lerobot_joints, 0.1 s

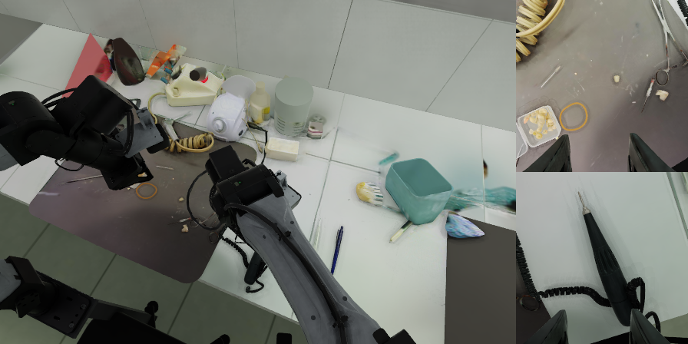R joints 49 116 103 -74 8 69, 277 -49 120, 14 -4 -99, -34 -94 -1, 41. L joints -23 82 74 -61 0 12, 295 213 178, 33 -14 -93, -56 -83 -7, 38. Camera 101 -119 720, 45 18 -88, 38 -93 0
{"right_j1.pos": 49.4, "right_j2.pos": 115.9, "right_j3.pos": 102.8, "right_j4.pos": -73.7, "right_j5.pos": 7.7, "right_j6.pos": 69.5, "right_grip.pos": 41, "left_j1.pos": -23.3, "left_j2.pos": 81.9, "left_j3.pos": 73.8, "left_j4.pos": -60.8, "left_j5.pos": 0.0, "left_j6.pos": 11.7, "left_grip.pos": 39}

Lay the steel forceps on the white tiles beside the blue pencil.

{"right_j1.pos": 47.8, "right_j2.pos": 108.8, "right_j3.pos": 96.1, "right_j4.pos": -75.0, "right_j5.pos": 4.7, "right_j6.pos": 67.6, "right_grip.pos": 42, "left_j1.pos": -28.2, "left_j2.pos": 87.2, "left_j3.pos": 72.7, "left_j4.pos": -58.6, "left_j5.pos": -1.0, "left_j6.pos": 16.1, "left_grip.pos": 40}
